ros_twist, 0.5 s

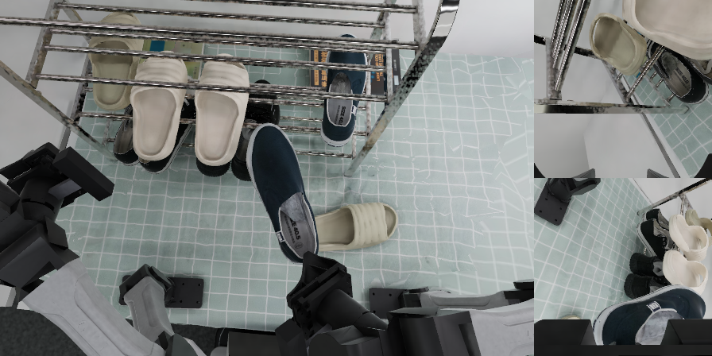R 68 -25 307, 48 60 -64, 68 21 71, 17. L 213 462 313, 84 19 -51, -38 -46 -80, 54. Camera 23 48 915, 30 1 -96, 5 -100 0

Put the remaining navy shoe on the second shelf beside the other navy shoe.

right_twist: {linear: {x: 0.000, y: -0.001, z: 0.000}, angular: {x: 0.00, y: 0.00, z: 0.00}}
right_gripper: {position: 0.003}
left_twist: {linear: {x: 0.000, y: 0.000, z: 0.000}, angular: {x: 0.00, y: 0.00, z: 0.00}}
left_gripper: {position: 0.054}
